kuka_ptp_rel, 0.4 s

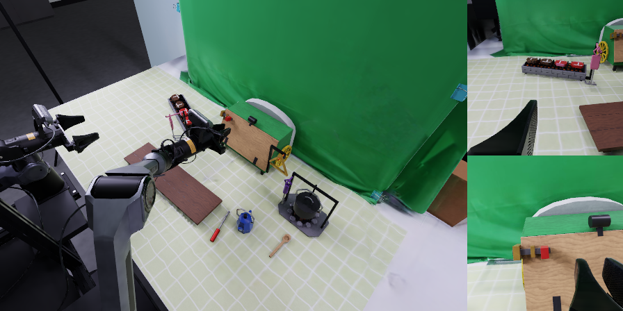R joints 47 129 -84 64 -52 -40, 504 7 156, 99 2 -14, 1 -100 -5, 19. L joints 4 0 2 -12 15 15, 181 297 168, 98 1 -19, 1 -100 -3, 100. Camera 125 -444 698, 45 48 -75, 74 -68 0

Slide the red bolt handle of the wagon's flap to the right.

R: PTP_REL {A1 1.25, A2 2.49, A3 -6.25, A4 4.51, A5 1.55, A6 -6.67}
R: GRIP(19.9)
